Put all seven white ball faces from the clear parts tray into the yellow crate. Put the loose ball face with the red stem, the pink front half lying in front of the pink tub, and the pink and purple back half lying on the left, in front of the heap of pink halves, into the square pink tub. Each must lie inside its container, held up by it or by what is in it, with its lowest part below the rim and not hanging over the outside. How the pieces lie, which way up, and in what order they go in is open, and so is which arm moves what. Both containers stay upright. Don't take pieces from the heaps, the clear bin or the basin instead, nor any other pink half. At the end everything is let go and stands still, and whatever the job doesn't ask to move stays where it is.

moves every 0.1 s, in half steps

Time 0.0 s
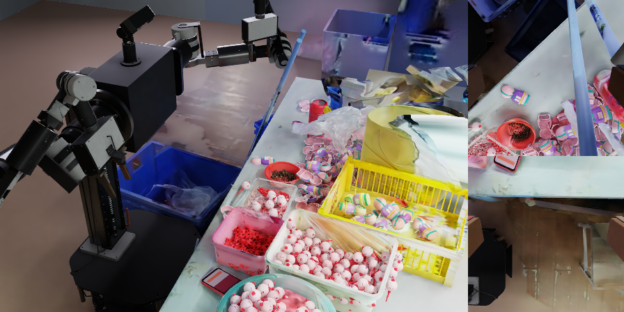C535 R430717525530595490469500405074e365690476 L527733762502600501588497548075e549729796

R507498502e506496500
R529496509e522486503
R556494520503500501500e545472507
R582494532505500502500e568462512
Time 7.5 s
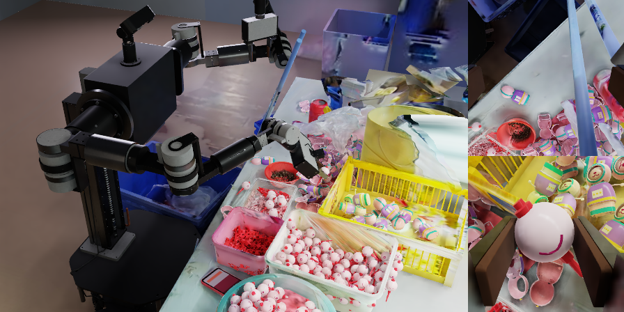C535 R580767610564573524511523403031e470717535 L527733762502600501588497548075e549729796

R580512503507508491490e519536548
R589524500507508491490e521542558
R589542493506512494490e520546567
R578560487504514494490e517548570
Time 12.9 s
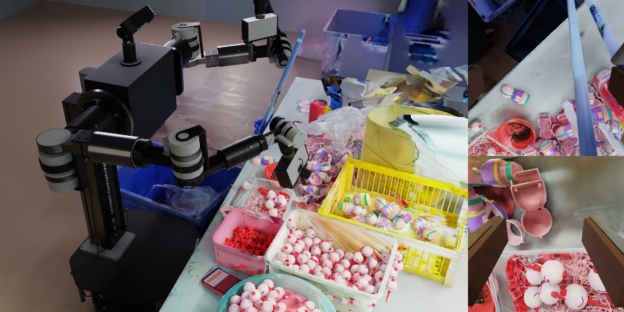C535 R556787609527595513451526417044e472715543 L527733762502600501588497548075e549729796

R368582505485528546500e506490530
R388562496483524536500e505492526
R432534495488514521500e504496516
R475512496495504508500e501498508
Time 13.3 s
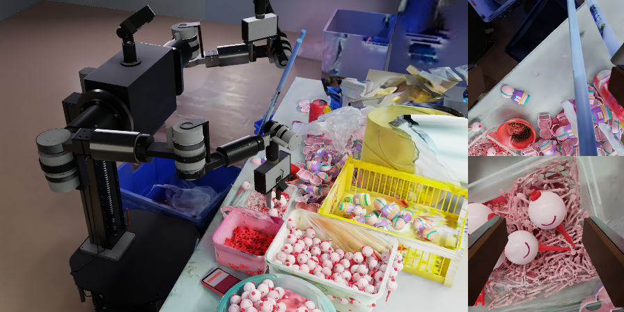C535 R536798608505600501435505424044e473714548 L527733762502600501588497548075e549729796

hold
hold
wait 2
R501512502
R503524501
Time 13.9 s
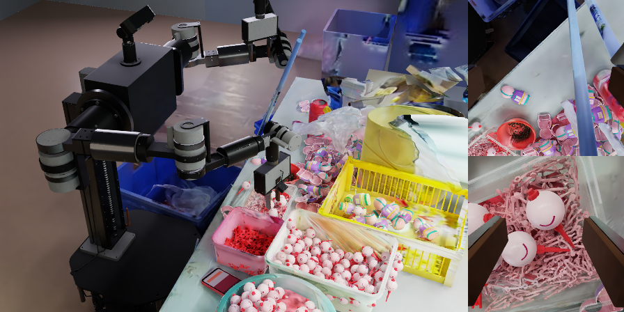C535 R536800608505600501435504424044e473715548 L527733762502600501588497548075e549729796

R503528501
R501518502
R500518500
R500526500
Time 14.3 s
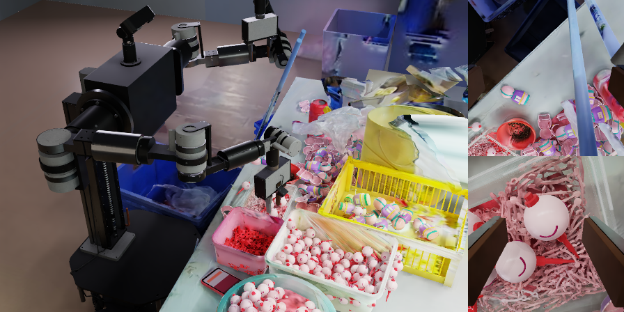C535 R536804609505600501435504424044e474718549 L527733762502600501588497548075e549729796

R500528500
R500526500
R500524500
R500518500
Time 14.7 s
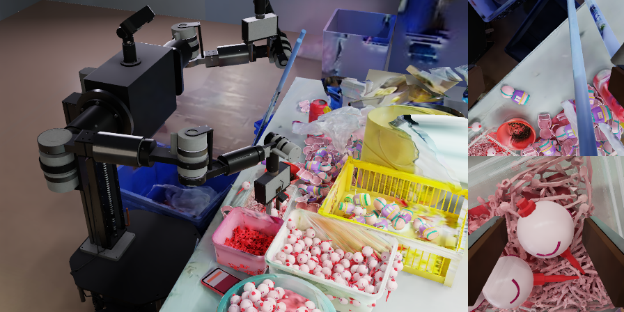C535 R536809609505600501435504424044e474720549 L527733762502600501588497548075e549729796

R500508500500500500475
R500502500500500500475
R500500500500500500489
R500500500500500500489
R500500500500500500489
R500488500
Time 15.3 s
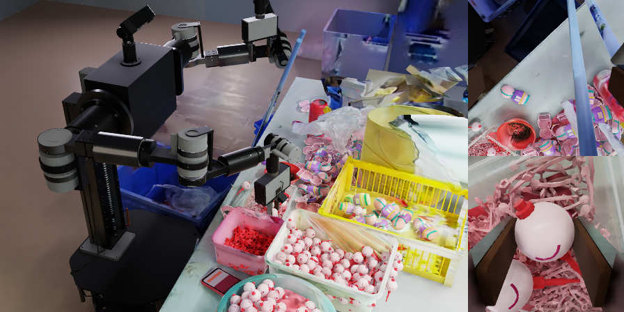C535 R536810609505600501435504424031e474721549 L527733762502600501588497548075e549729796

R500476500
R500472500
R500472500e498496494
R500472500e498496494
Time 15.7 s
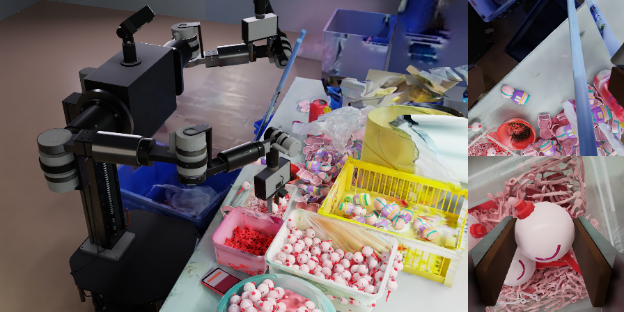C535 R536804609505600501435504424031e474719549 L527733762502600501588497548075e549729796

R500474500
R500476500
R500488500
hold
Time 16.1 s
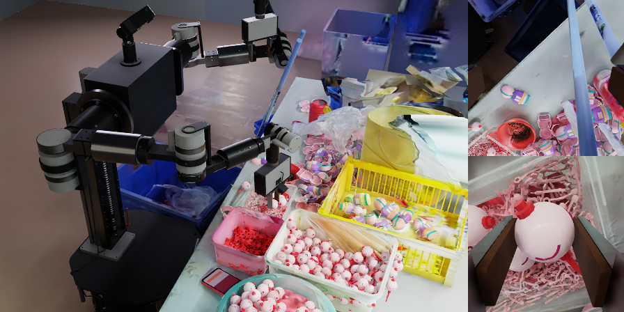C535 R536800609505600501435504424031e474717549 L527733762502600501588497548075e549729796

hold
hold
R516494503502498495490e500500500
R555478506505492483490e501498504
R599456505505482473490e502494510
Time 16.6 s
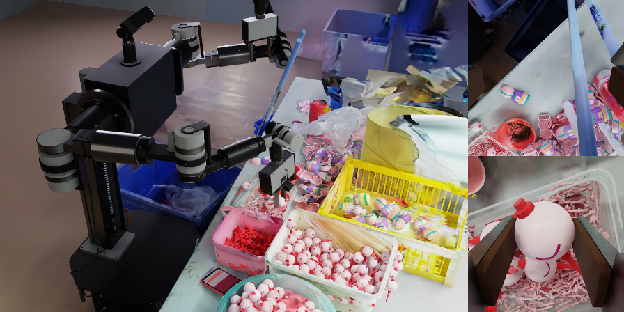C535 R545797609514599504440512421031e474716549 L527733762502600501588497548075e549729796

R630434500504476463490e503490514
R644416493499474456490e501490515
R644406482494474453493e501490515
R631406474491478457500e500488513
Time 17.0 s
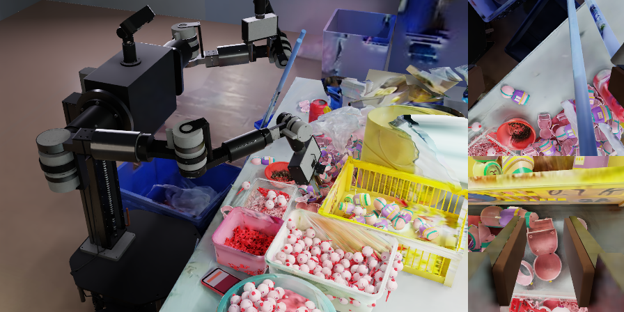C535 R577778606546588508464527411021e474714552 L527733762502600501588497548075e549729796

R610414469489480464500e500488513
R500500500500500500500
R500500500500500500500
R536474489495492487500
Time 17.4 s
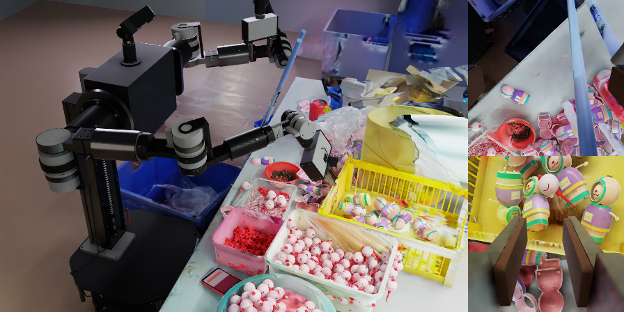C535 R586771604555583508472527408021e474714553 L527733762502600501588497548075e549729796

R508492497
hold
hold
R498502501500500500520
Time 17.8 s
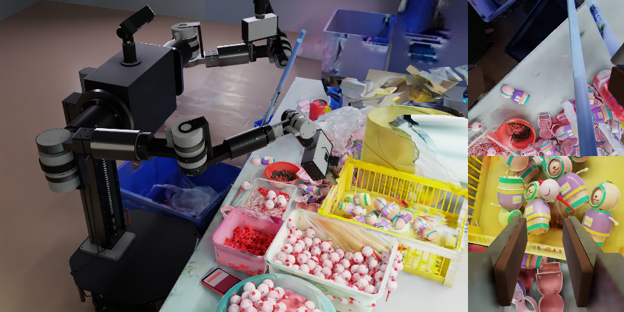C535 R586770604555583508472527408028e474713553 L527733762502600501588497548075e549729796

R496504501500500500520
R497504499500500500505
R497504499
R496504501
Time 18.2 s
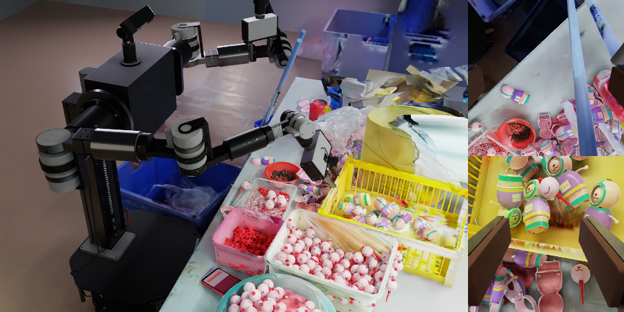C535 R586771604555583508472527408041e474714552 L527733762502600501588497548075e549729796

R496504501
R496504501
R496504501
R496504499
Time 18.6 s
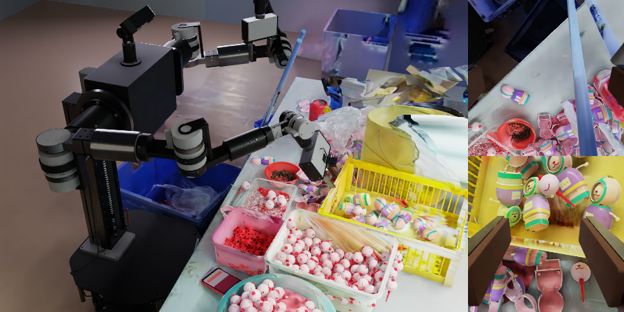C535 R585772604555583508472527408041e474714551 L527733762502600501588497548075e549729796

R496504499
R498504501
R498504501
hold
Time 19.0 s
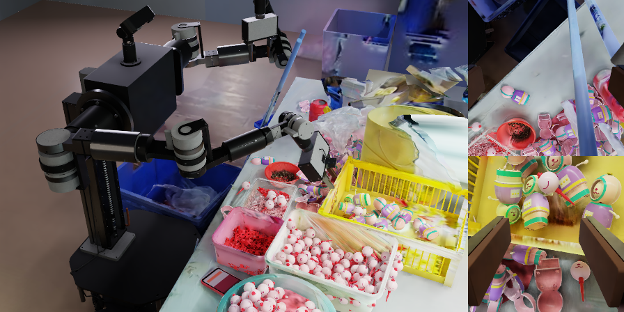C535 R585772604555583508472527408041e474714551 L527733762502600501588497548075e549729796

hold
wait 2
R492508503499504503500e501498504
R474524511499514509500e501490515
R459540515498524511500e502482525
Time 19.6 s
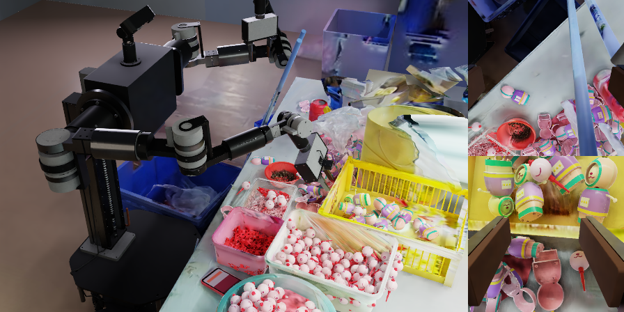C535 R580777605552586503463525411041e474713553 L527733762502600501588497548075e549729796

R453546511496528512500e501478527
R457540505495526508500e501480525
R472524499495518504500e500486517
R489508500499506503500e500494506
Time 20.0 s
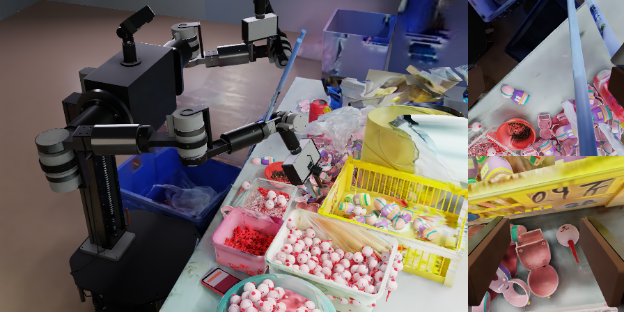C535 R573784606546588492448520417041e474709558 L527733762502600501588497548075e549729796

hold
hold
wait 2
R496512501498502501500e501502504
R484544504496510501500e504510516
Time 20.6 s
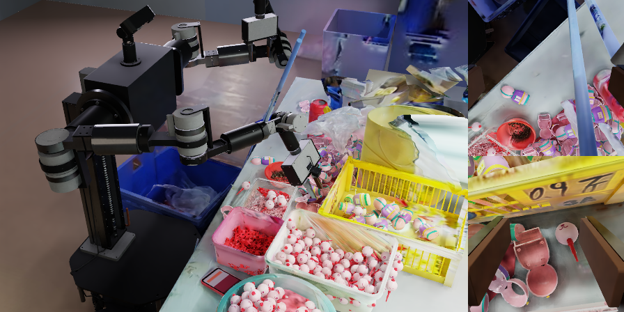C535 R572786606546588491445520419041e474710559 L527733762502600501588497548075e549729796

R473574508496518501500e505518526
R467584508494522502500e505522532
R468574505494520502500e505520532
R480548503496512499500e503512520
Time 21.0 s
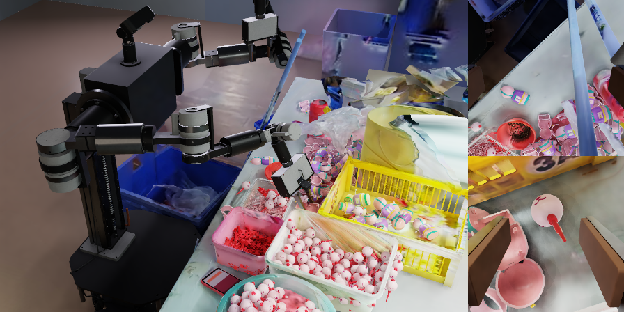C535 R566802607543588481434516427041e475714565 L527733762502600501588497548075e549729796

R492518501e500504506
hold
hold
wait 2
R506512498
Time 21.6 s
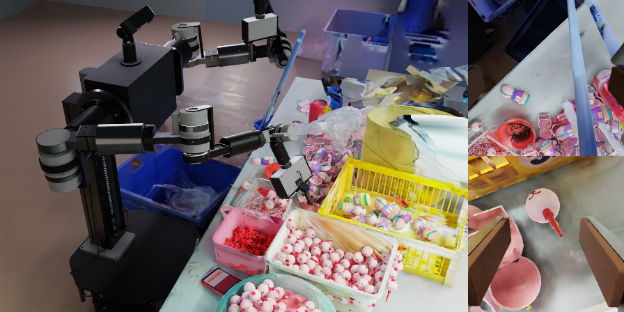C535 R565803607543588480433516427041e475714566 L527733762502600501588497548075e549729796

R511522496
R511524496501498502500
R511524496
R511524496
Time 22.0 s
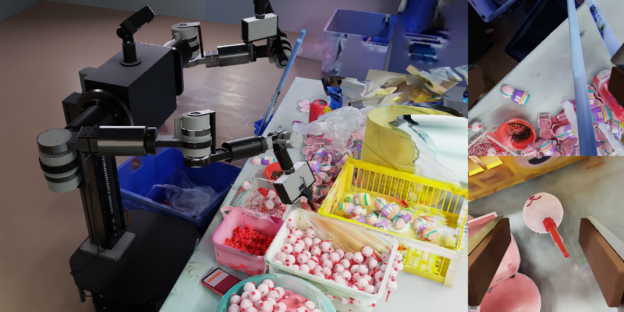C535 R568809606543588480433516427041e476719567 L527733762502600501588497548075e549729796

R508520497e501530497
R507520495e501532496
R509524495
R511524496
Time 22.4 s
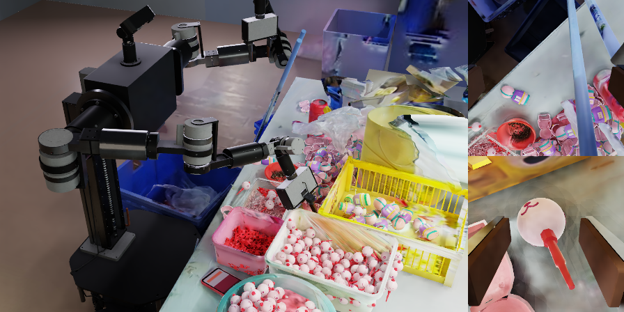C535 R570813605543588480433516427041e476725568 L527733762502600501588497548075e549729796

R511524496
R509524497
R506514498
R500504500500500500478e500512494
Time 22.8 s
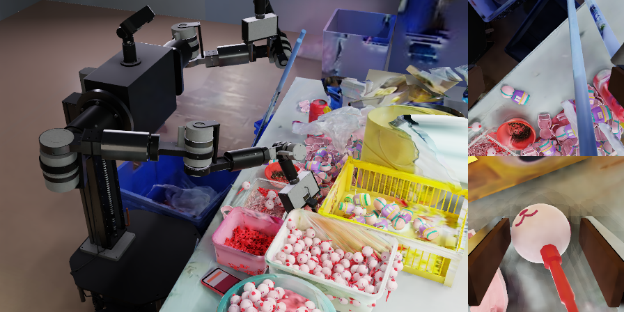C535 R572817604542588480433516427041e476728570 L527733762502600501588497548075e549729796

R500500500500500500478e500510494
R500502500503500501490
R500502500500500500490
R500500500500500500490
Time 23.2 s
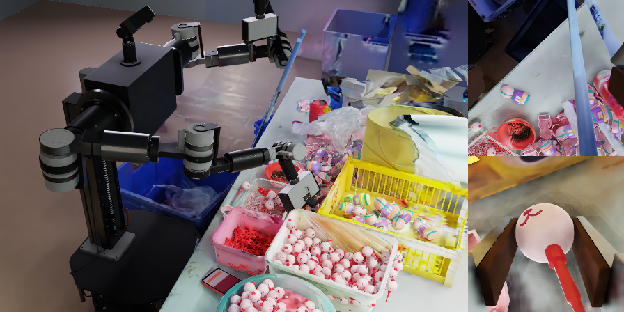C535 R572817604543588481433516427030e476729569 L527733762502600501588497548075e549729796

R494490502
R489480504
R489474506
R489474506
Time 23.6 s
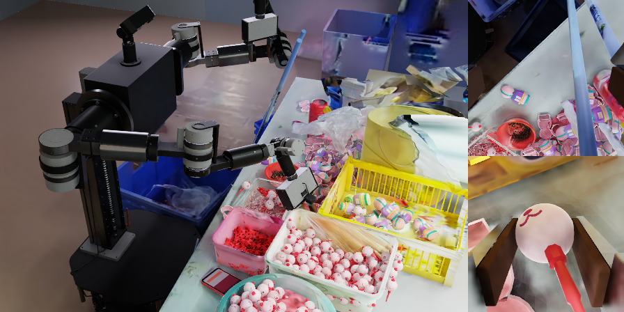C535 R570813606542589481433516427030e476726567 L527733762502600501588497548075e549729796

R492480503
R492480503
R489476506e499498485
R489474506e499500485
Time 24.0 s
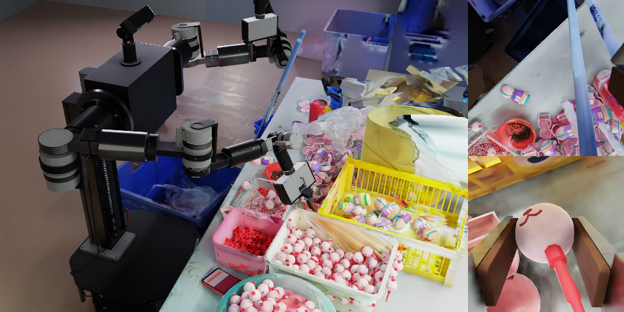C535 R567808607542589481433516427030e476724565 L527733762502600501588497548075e549729796

R489478506
R492480503
R498490501
hold
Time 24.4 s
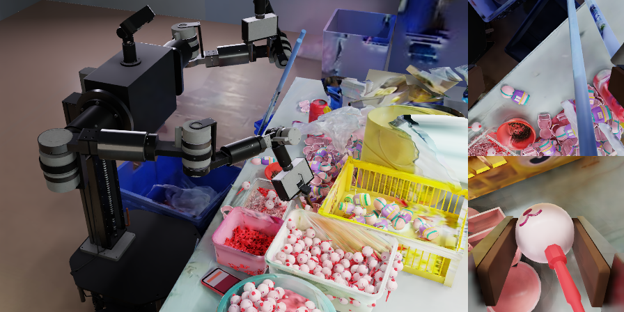C535 R566805607542589481433516427030e476723563 L527733762502600501588497548075e549729796

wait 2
R506474498500498500490e500486500
R522414490497494499490e497456499
R533350484497490499490e493424498
R529320487499486498490e489410498
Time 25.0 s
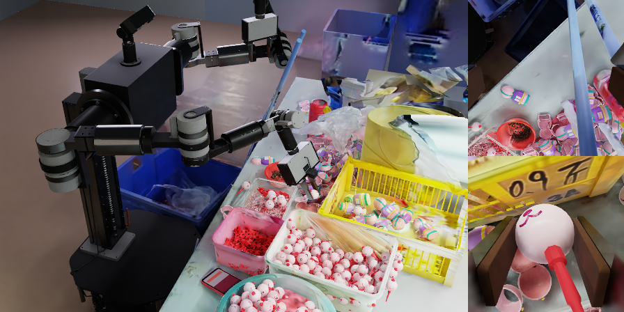C535 R571782605543588482438515423030e475712563 L527733762502600501588497548075e549729796

R518332491499486498490e487416498
R508390497499490498490e489444500
R504456501e496478499
R502492499
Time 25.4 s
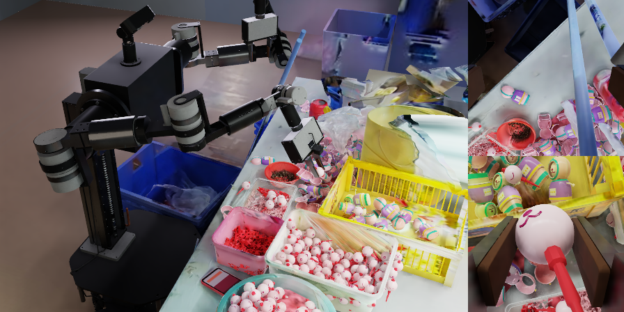C535 R572763604545588485443516419030e473701563 L527733762502600501588497548075e549729796

hold
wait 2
R506504500500498500490e502504499
R518514498500492500490e503514501
R535530496499484498490e505526502
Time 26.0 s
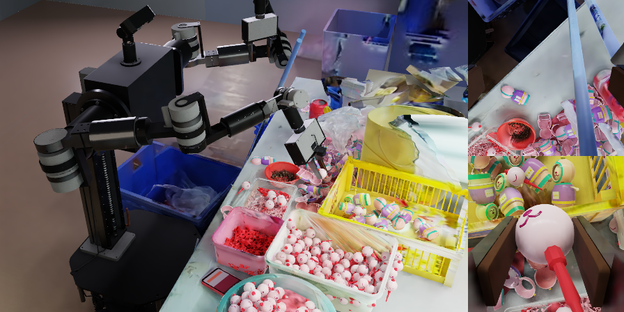C535 R576765604547587487447516416030e474704563 L527733762502600501588497548075e549729796

R549544493499478496490e508536505
R553554487496476495490e509544507
R555562480492474496490e509550512
R553570475490474497490e508552516
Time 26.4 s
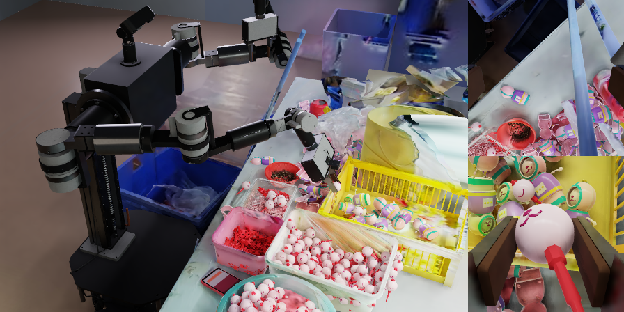C535 R588777600552585493466513407030e475713565 L527733762502600501588497548075e549729796

R547574472490476495490e504550511
R538572469488478496490e503546509
R526564472489482498490e503538508
R518550479490486497490e502528506
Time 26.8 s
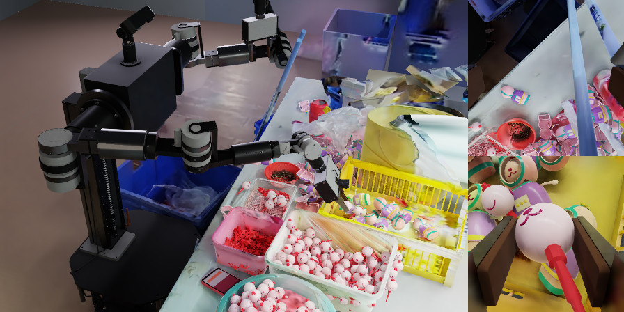C535 R596791594556583494482505402030e476722568 L527733762502600501588497548075e549729796

R510530488495492498490e501516502
R502512495e501508502
hold
hold
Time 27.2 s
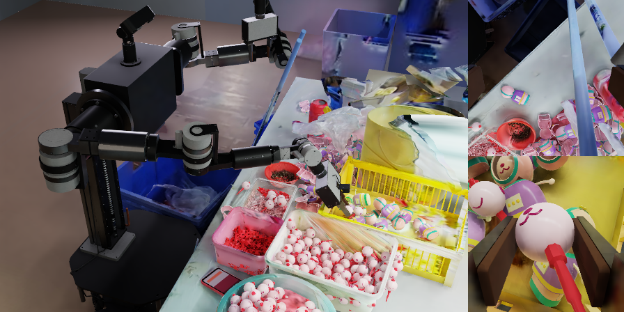C535 R597794593557582494484504401030e476724568 L527733762502600501588497548075e549729796

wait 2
R502506499
R504512499
R503514501
R503514501
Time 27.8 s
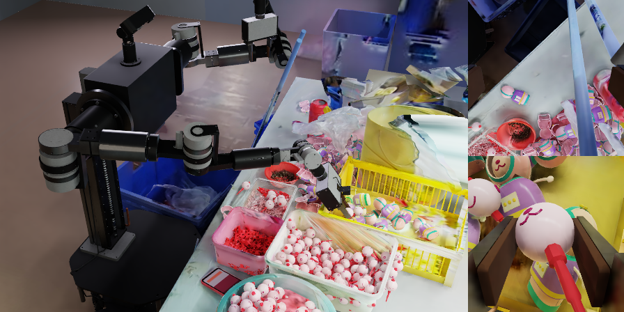C535 R598796592557582494484504401030e476725569 L527733762502600501588497548075e549729796

R504512501
R503510501
R501508502
R500504500500500500515
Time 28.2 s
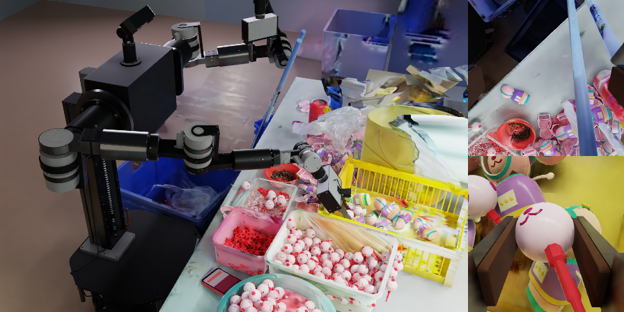C535 R598798592557582494484504401030e476726571 L527733762502600501588497548075e549729796

R500500500500500500515
R500500500500500500505
hold
hold
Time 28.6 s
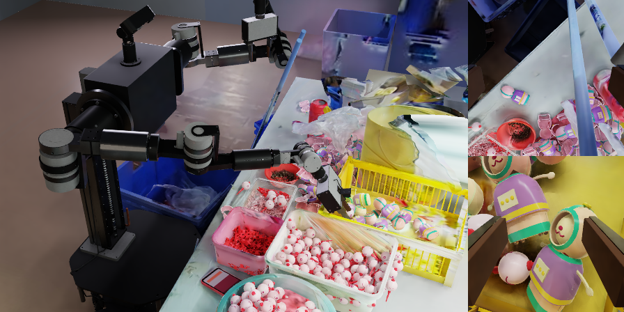C535 R598798592557582494484504401044e476726571 L527733762502600501588497548075e549729796

hold
R497488499
R494476500
R494472500
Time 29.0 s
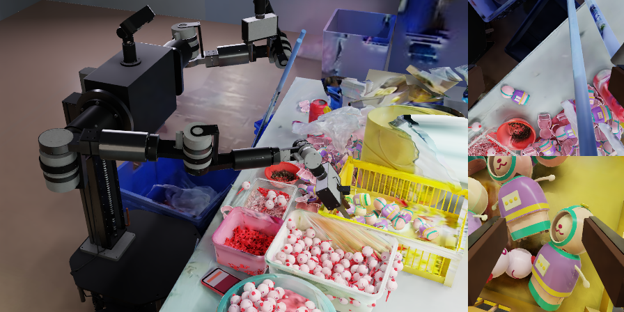C535 R597795593557582494485504401044e476725569 L527733762502600501588497548075e549729796

R496484499
hold
hold
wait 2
R490474508501496502500e499484492
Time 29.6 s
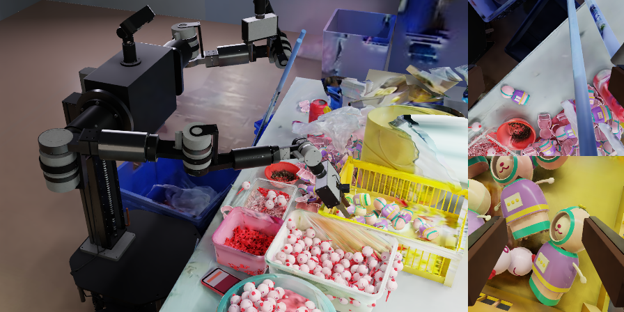C535 R596793593556582495485504401044e476723566 L527733762502600501588497548075e549729796

R460418525499484509500e495450457
R430384529494476513500e490430436
R436410517495480510500e489442445
R475464502497492503500e494476477
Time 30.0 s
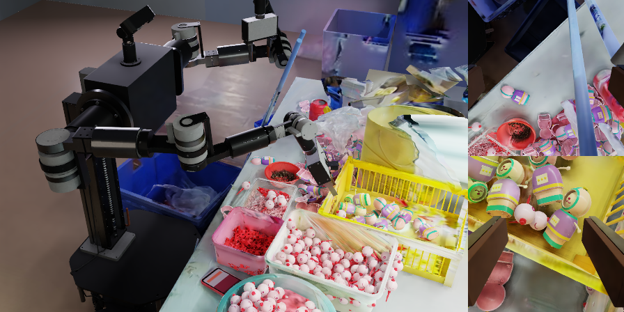C535 R584775598550587500498501400044e474712556 L527733762502600501588497548075e549729796

R497494499
hold
hold
hold
R475514520496490508500e500502500
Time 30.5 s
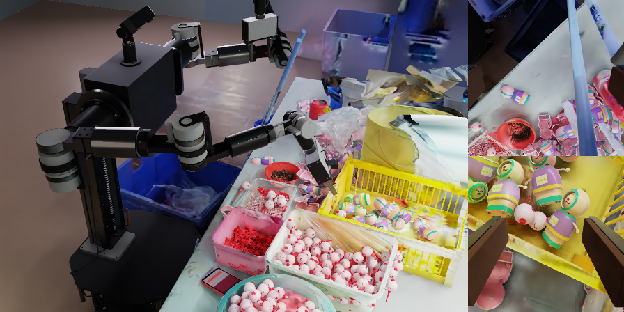C535 R583775599549587500500499400044e474712556 L527733762502600501588497548075e549729796

R410552564490462525500e499504498
R335588598483436542500e501508496
R290598588478424552500e501510497
R294584559482428551500e500508500
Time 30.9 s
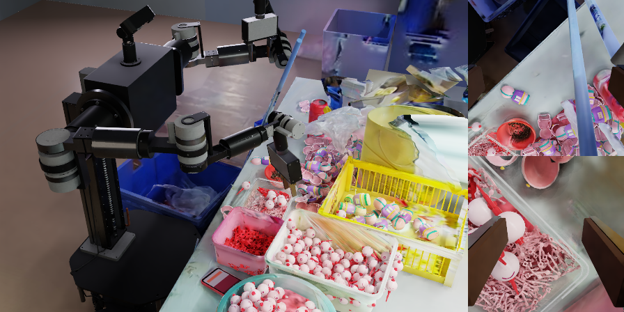C535 R545793617515599504549496413044e474713555 L527733762502600501588497548075e549729796

R361550529489454534500e499504498
R450518508496484512500e500502500
R492504501
hold
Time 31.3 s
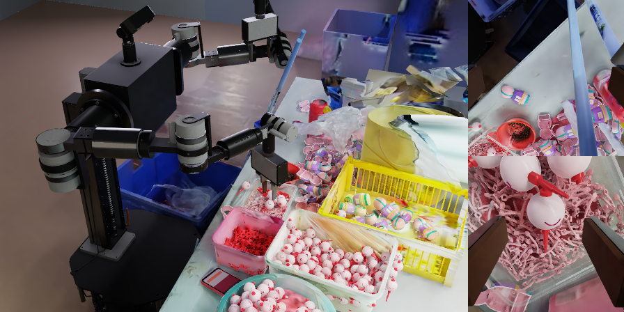C535 R533797619505600502560498420044e474714555 L527733762502600501588497548075e549729796

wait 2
R500512500
R502524499
R502526499
R501518502
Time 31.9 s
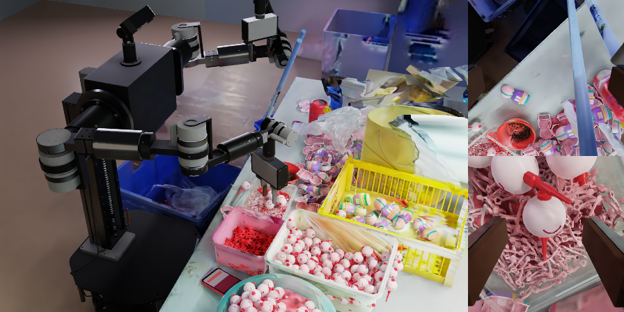C535 R533802619505600502560499420044e475716555 L527733762502600501588497548075e549729796

R501518502
R500524500
R500528500
R501528502
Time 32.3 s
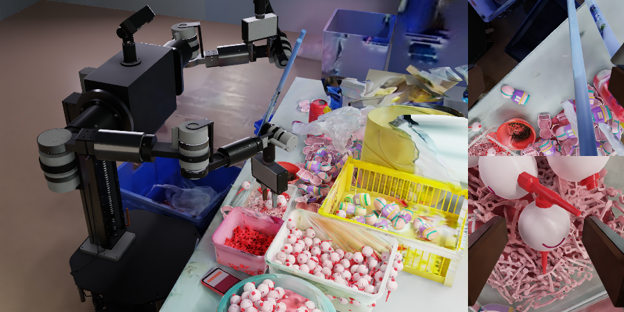C535 R534806619505600502560499420044e475719555 L527733762502600501588497548075e549729796

R501526502
R500516500e501522496
R500504500499500498475e501514496
R500500500499500498475
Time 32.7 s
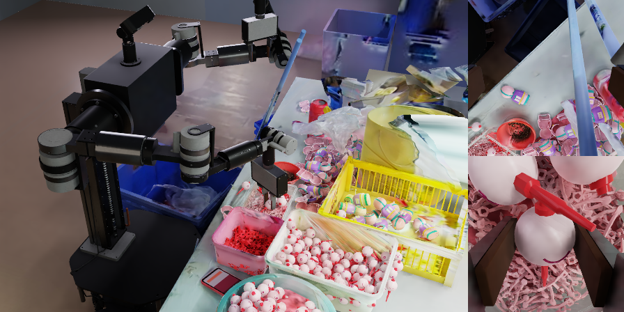C535 R534810619505600502561498421031e475722555 L527733762502600501588497548075e549729796

R500500500500500500489
R500500500500500500489
R500500500500500500489
R500488500
R500476500
